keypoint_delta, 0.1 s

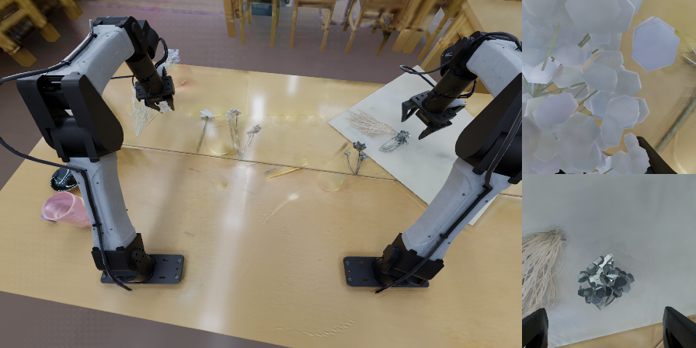R 466 513 428, 5 100 1, 39 -1 -92, 73. L -309 506 506, -2 100 9, 97 0 26, 34. Camera 617, -1 89 46, 100 1 0

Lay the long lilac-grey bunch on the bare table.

R500500500498500504502500496 L484533520468501483533501501
